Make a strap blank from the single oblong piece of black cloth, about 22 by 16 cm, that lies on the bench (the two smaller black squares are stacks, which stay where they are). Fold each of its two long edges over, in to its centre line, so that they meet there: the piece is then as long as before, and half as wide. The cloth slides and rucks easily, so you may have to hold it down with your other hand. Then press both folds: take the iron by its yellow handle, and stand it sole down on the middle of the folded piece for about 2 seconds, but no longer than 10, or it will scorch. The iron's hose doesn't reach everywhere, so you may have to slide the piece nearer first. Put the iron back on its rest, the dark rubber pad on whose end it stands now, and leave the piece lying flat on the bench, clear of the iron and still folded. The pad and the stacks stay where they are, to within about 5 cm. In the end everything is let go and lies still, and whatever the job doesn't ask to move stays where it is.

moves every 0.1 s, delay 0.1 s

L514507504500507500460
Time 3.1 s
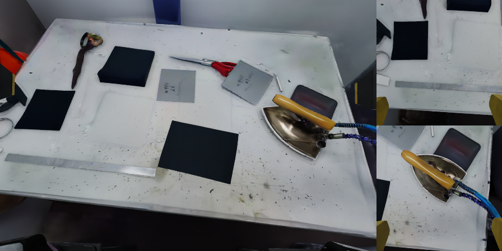C562 R582575304500589545600500500094 L406572309501586551600501496094

L529513507500514499460
L551523512501524499462
L565526516502531498482
L573527519504535497491
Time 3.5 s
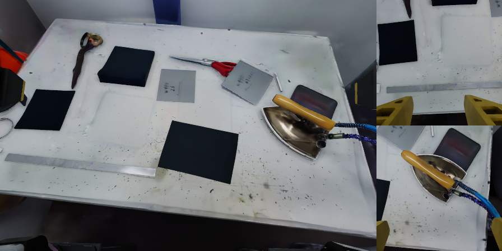C562 R582575304500589545600500500094 L416578311509588547598500481043

L573526522505536496500
L574529525505537496500
L575532526504538496500
L576533524504539495500
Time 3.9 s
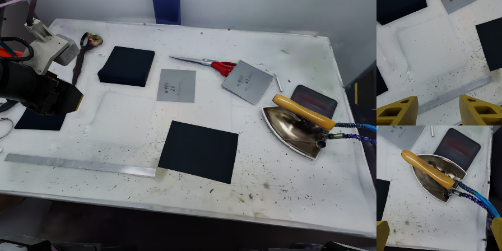C562 R582575304500589545600500500094 L440589316527588540584498446038

L576532523505539494500
L577533521505539494500
L577534520504540494500
L577535519504541494500
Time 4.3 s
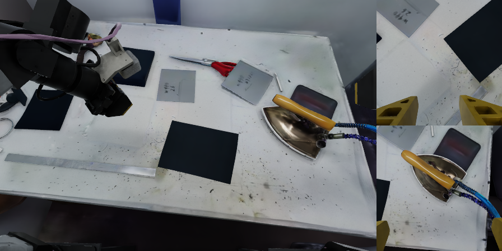C562 R582575304500589545600500500094 L462603322542587526558496419038

L576531520505541493500
L574531518506541492500
L572533516505541491500
L563538511503539492500
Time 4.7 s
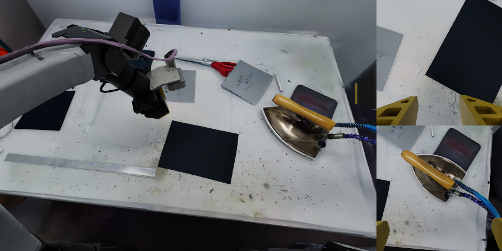C562 R582575304500589545600500500094 L485618328550586507523495403038

L555541507502537493500
L537536500501531494500
L524530495499526495500
L512514492498518495500
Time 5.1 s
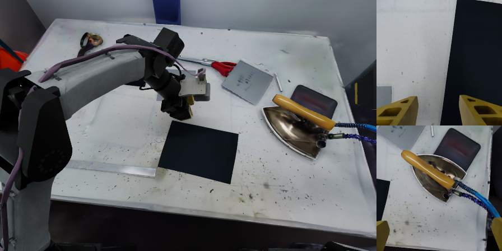C562 R582575304500589545600500500094 L500633333553584493490498401038

L508503492498511496500
L505497492498507496500
L505495493498505496500
L505495493497504497500
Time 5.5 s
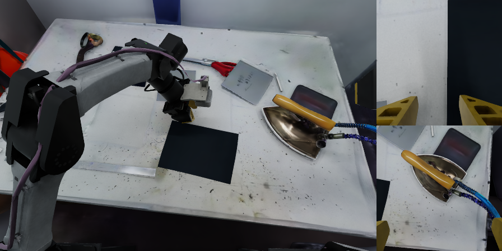C562 R582575304500589545600500500094 L501636332553584488480499402038

L504496493497503497500
L504497494497502498500
L502501495497501499500
L501501497
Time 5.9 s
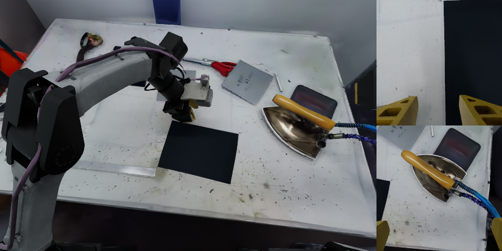C562 R582575304500589545600500500094 L502635331555582486478499403038

L501502498
L501502499
hold
hold
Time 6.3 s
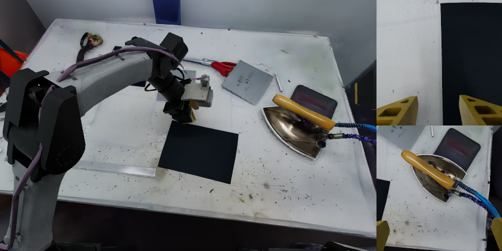C562 R582575304500589545600500500094 L502635331555582485477497403038

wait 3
L501510497
L503519493500501500500
L503525489
L503522490
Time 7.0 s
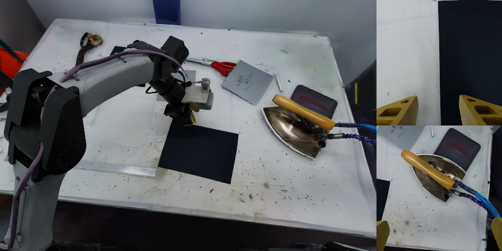C562 R582575304500589545600500500094 L503638329555582483476496403038

L502518496
L501516500
L500514501
L499515500
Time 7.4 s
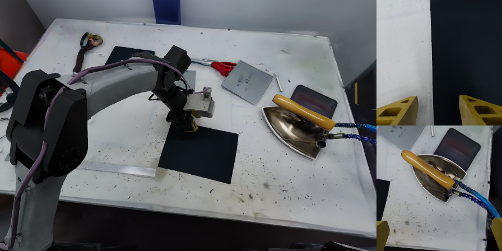C562 R582575304500589545600500500094 L504642327555582483475497403038

L498515499
L498514499
L497515498
L497515498
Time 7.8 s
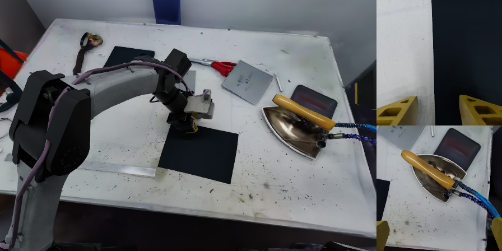C562 R582575304500589545600500500094 L504645328555582484475498403038

L497514498
L497511498
L497508498
L497507498
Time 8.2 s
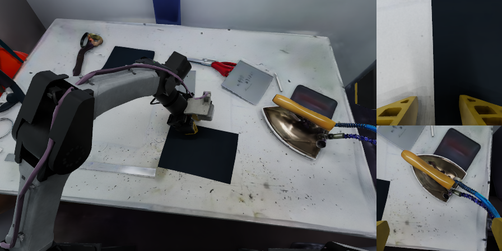C562 R582575304500589545600500500094 L504647328555582484475498403038

L497507498
L497507497
L497506498
L498504499
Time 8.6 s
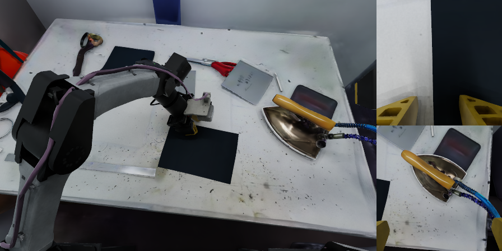C562 R582575304500589545600500500094 L504648328556581484475497403038

L497504499
L497504499
L497503499
L497503499
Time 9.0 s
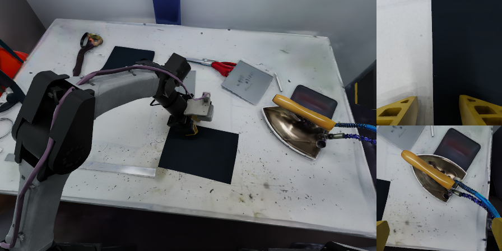C562 R582575304500589545600500500094 L504648327556581483476497403038

L497503499
L497503499
L497503499
L497503499
L497503499
L498503500
L498503500
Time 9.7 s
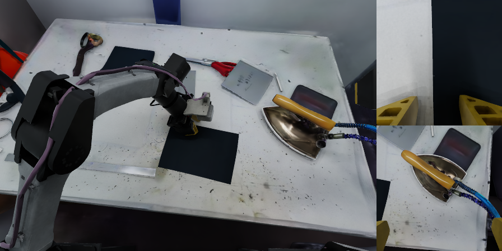C562 R582575304500589545600500500094 L504648327557581483476497403038

L498503500
L498503500
L498503500
L498503500
L498504500
L498505500
L498505500501501502462
L498505500501501502462
L498505502502500502483
L497505501501500502492
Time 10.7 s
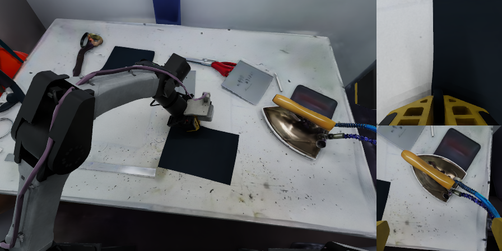C562 R582575304500589545600500500094 L505648327557580483476497403008

L497505501501500502492
L497504500501500502492
R486505499501493501460 L498498500
R471510498502487502460 L499491500
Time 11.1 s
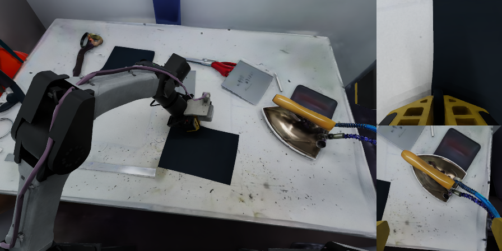C562 R582575304500589545600500501086 L505648327557580483476497403008

R469510498503486502460 L499489501
R464508499505483502460 L499485500
R462507501507481503460 L499480501
R466507502506483503478 L499479501
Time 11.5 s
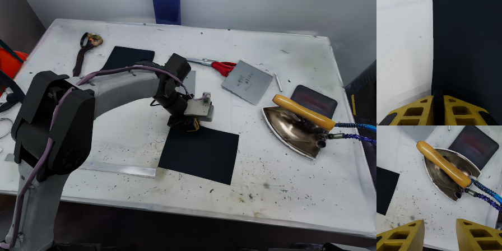C562 R573580302493590543599501514020 L504648327556581483476497403008

R465509502507482503494 L502475501
R463511503508481503500 L507470501
R466509502507482503500 L510469502
R465510503507482504500 L518468503502501496492
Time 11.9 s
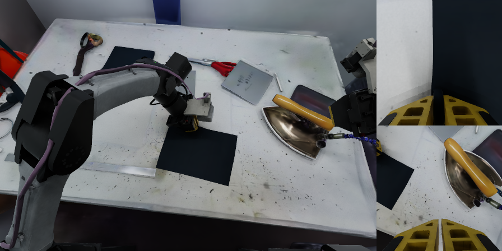C562 R562586301483589543595503531002 L503647326552583482476495403008

R464512504508481504500 L523470503502500495492
R468512502507482504500 L523473504502500495492
R467513502507481504500 L523480502501500496492
R466514504508480505500 L523483502500499496492
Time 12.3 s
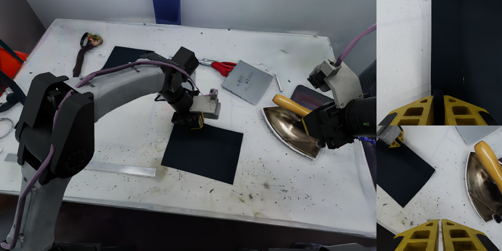C562 R553593300474587541588504547002 L508642326552584483475496403008

R468512503508482504500 L520484503500499496492
R468516502508481505500 L518483503501499496492
R468517503509480505500 L516482503501499495492
R472515503508482505500 L514482504501499495492
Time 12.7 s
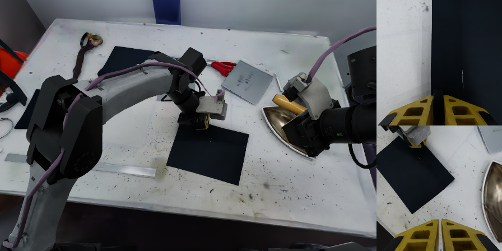C562 R545600300465586538579505561002 L511643326552584483476495403008

R471517503508480505500 L513482505501500495492
R471521504508479506500 L511482505501500495492
R474521503507481505500 L510483505501500495492
R475526503506480505500 L509483503501500495492
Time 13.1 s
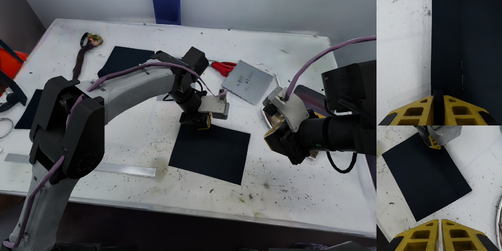C562 R538609299457583534567505574002 L512642326552584483476495403008

R475526504508478506500 L509483504502500495492
R478523503507480505500 L509485503501500495492
R479526502507479505500 L507487501501501496492
R480528502508477506500 L505490500500501496492
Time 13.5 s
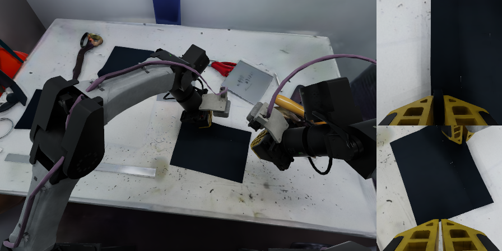C562 R534619299450582528554505584002 L513640327553584484477496403008

R483525501507480506500 L503493499
R486527501506479506500 L502496499
R488523502507480507500 L501496500
R489523502507481507500 L500497500
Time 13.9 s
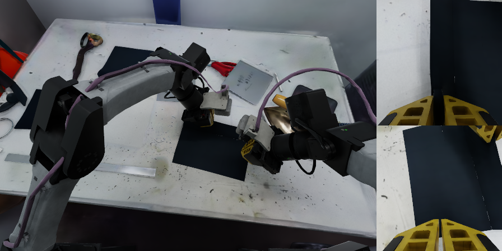C562 R531630299444580520538504592002 L515639327555582483476496403008

R491517500505485506500 L500497501
R492512500505489505500 L500498501
R493509501504493505500 L500498501
R495511499503495504500 L499498501
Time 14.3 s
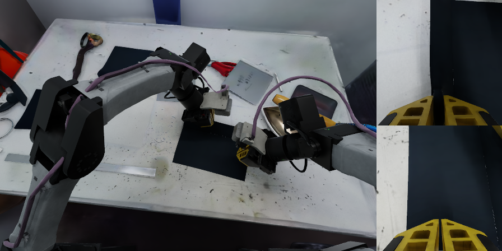C562 R529636300440578516527501596002 L515639326555582483476496403008

R496511498501496503500 L500498501
R496510498501497503500 L500498501
R496506499500498503500 L499498501
R496507498500498503500 L500498501
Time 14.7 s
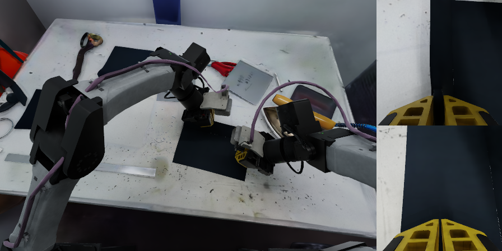C562 R529640300439578516525499597002 L515639326555582483476496403008

R496507498500498503500 L500498501
R496509496499498503500 L500498501
R496507496499498503500 L500498501
R496504497499498503500 L500498501
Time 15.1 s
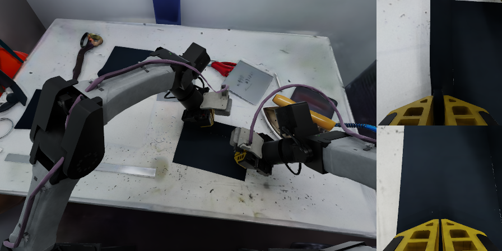C562 R529642300439577517525499597002 L515639326555582483476496403008

R496501497499498503500 L500498501
R496500496499498503500
R496500496499498503500
R497501495498498503500
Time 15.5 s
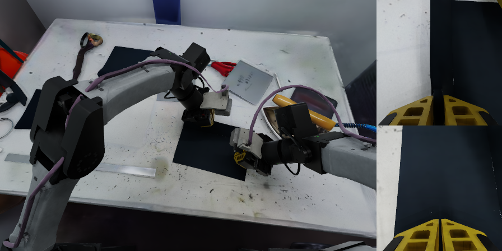C562 R529643300439577517525498597002 L515639326555582483476496403008

R497501496498498503500
R498501496
R499500498
hold
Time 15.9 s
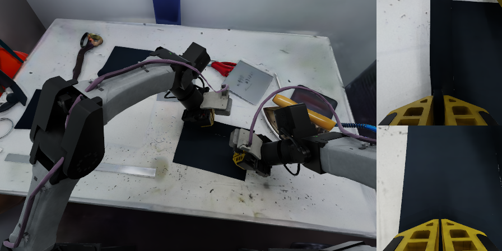C562 R528643299437576515523500597002 L515639326555582483476496403008

hold
hold
R502505504
R503510507
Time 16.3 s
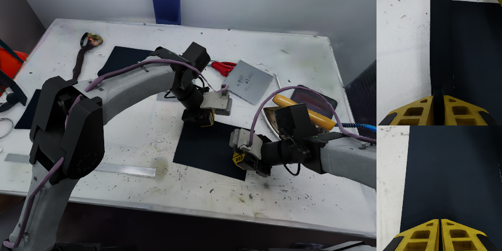C562 R528643299436575515523501597002 L515639327555582483476496403008

R503512509
R501507510
R500502509504500500500 L499501499
R501500506504500500500 L498500499
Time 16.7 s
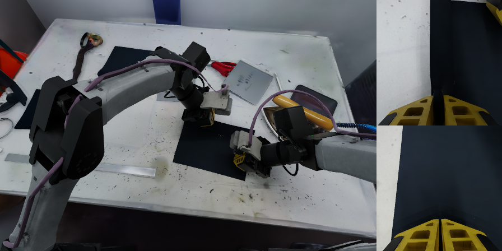C562 R529648299437576513524504597002 L515638327555582483476496403008

R502502503504500500500 L498501498
R504505500 L497502497
R504506498 L496505497
R503505499 L496507496
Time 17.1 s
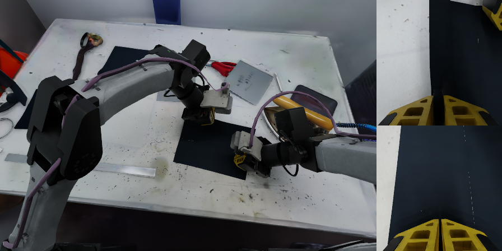C562 R530648300436575515523501597002 L515637327556582484476498403008

R503504499 L497508496
R503504499 L497509496
R503505499 L497508497
R503505499 L497508497
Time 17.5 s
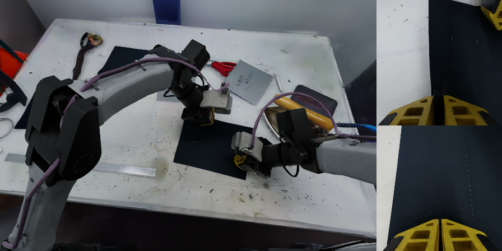C562 R530648300435574515523500597002 L515637326556582484476497403008

R503505499 L498507498
R503505499 L499504499
R503504499 L500503500
R503504499 L500502499
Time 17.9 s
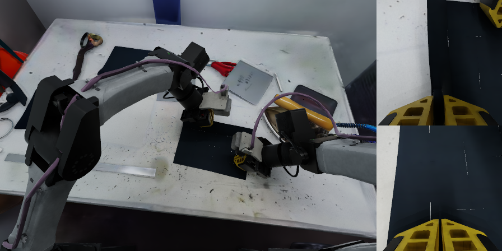C562 R530648300435574516523500597002 L514638326555582483476497403008

R503504499 L500502499
R503504499 L499502500
R503504499
R503503499
R502503498
R502503499
R502503498
R502503498
R502503498
R502503498
R502503499
R502503499
R502503498
R502503498 L499496494
R502503499 L497491489
R502503499 L495488483
R502503498 L495482481
R502503498 L496484479
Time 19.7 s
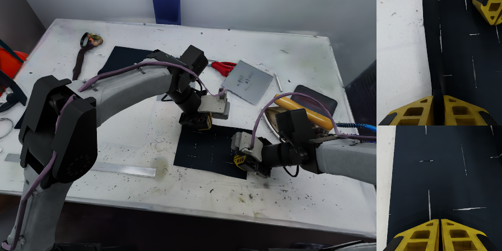C562 R530648300435574516523499597002 L513638322554582482475496403008

R502503498 L496489480
R502503498 L496498482
R502503498 L496504484502498500492
R501499500 L497509487502497500492
